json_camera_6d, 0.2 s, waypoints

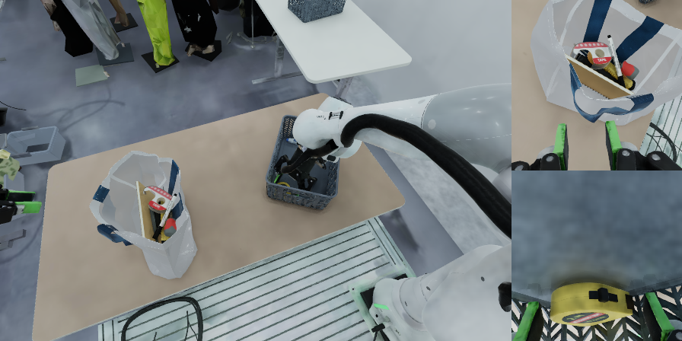R 105 68 836, -37 76 54, 71 61 -37, 79. L -452 62 473, 48 10 87, 77 44 -47, 33. Camera 774, -1 -51 -86
{"right": {"position": [0.105, 0.068, 0.836], "rotation": [0.606, -0.247, 0.756, 0.705, 0.606, -0.368], "gripper": 0.079}, "left": {"position": [-0.452, 0.062, 0.473], "rotation": [0.430, -0.893, -0.132, 0.766, 0.439, -0.470], "gripper": 0.033}}

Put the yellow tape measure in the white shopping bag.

{"right": {"position": [0.104, 0.072, 0.841], "rotation": [0.606, -0.247, 0.756, 0.704, 0.608, -0.366], "gripper": 0.079}, "left": {"position": [-0.452, 0.062, 0.473], "rotation": [0.430, -0.893, -0.132, 0.766, 0.439, -0.470], "gripper": 0.033}}
